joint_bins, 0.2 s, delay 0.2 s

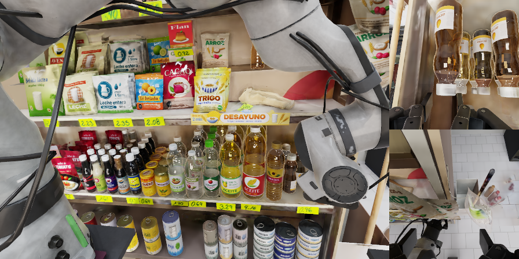R joints -5 -63 -7 -162 -2 127 -8, 349 -370 615, 47 -1 -88, -3 -100 -1, 88. L joints -61 63 -2 -91 123 128 23, 461 -295 166, 88 -27 -38, 29 96 -2, 39. Camera -206 -14 556, 91 20 -37, 18 -98 -8

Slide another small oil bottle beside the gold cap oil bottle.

128 128 128 128 128 128 128 255 128 133 123 138 96 113 141 116
